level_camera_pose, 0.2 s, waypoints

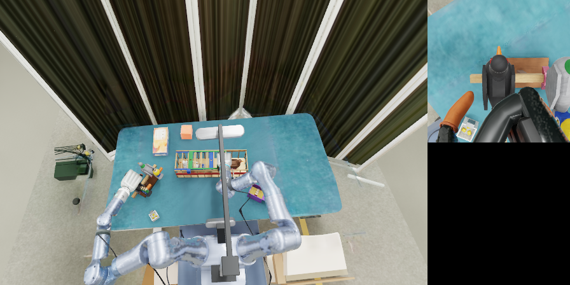R 6 1214 557, -58 82 1, 0 -2 100, 18, tips -35 95 112, -58 111 138, -43 77 79, -57 76 66, -73 78 57. L -464 1190 445, -13 99 10, 47 -3 88, 66, tips 17 82 132, 33 143 143, 30 84 80, 44 81 69, 59 84 56. Camera 1354, -2 86 51, 100 2 0
R502803389442582501500498600018t500500500i500500500m500500500r500500500l500500500 L384797361487599510547497588066t500500500i500500500m500500500r500500500l500500500

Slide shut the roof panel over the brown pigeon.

R510804389442582501500498600000 L384797361487599510547497588071t500501499
